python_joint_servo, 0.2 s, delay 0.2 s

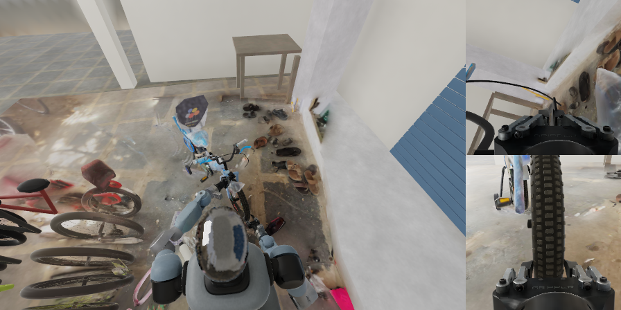R joints -69 71 10 74 15 6 -2, 477 -163 260, 85 28 -45, 31 -95 -2, 46. L joints 22 -69 19 -70 34 -12 6, 679 -75 539, 67 -72 -18, -35 -10 -93, 8. Camera -130 -27 1670, 67 -4 -74, -9 -100 -3
right.servo_j([-1.197, 1.247, 0.183, 1.294, 0.261, 0.099, -0.039])
right.gripper.move(0.046)
left.servo_j([0.387, -1.211, 0.338, -1.214, 0.586, -0.211, 0.110])
left.gripper.move(0.008)

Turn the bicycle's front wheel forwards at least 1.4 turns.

right.servo_j([-1.101, 1.298, 0.151, 1.073, 0.241, 0.165, -0.067])
right.gripper.move(0.044)
left.servo_j([0.375, -1.219, 0.329, -1.224, 0.584, -0.225, 0.089])
left.gripper.move(0.000)
